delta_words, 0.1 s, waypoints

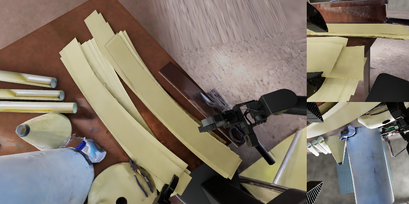R 186 721 47, -96 9 -26, -14 -98 15, 105. L 97 914 -193, 47 57 67, -33 82 -46, 73. Camera 970, 0 98 21, 100 0 0

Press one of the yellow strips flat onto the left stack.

R right 1 tipaway 0 L right 8 down 9 away 7 tipnear 7 tipleft 4 open 15
